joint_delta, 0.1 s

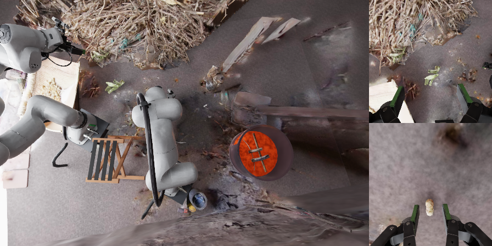R joints 40 48 0 -122 -1 170 63, 402 -25 22, 0 0 -100, -34 -94 0, 45. L joints 4 -63 6 -161 2 127 10, 353 412 561, 50 0 -87, -1 -100 -1, 91. Camera 91 -384 1424, 19 10 -98, 47 -88 0

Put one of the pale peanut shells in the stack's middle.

R500510500509500502499499
